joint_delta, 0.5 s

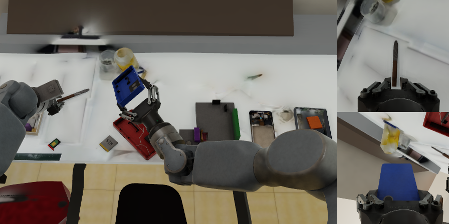R joints 21 86 -106 65 -103 -30 -43, 712 136 173, 85 53 -2, -49 76 -43, 84. L joints -5 -56 45 -35 -11 13 34, 771 378 17, 57 -6 -82, -75 -43 -50, 19. Camera 113 15 965, 54 0 -84, 1 -100 0

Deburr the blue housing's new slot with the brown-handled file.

R500500500500500500500458 L500492499516499498497481
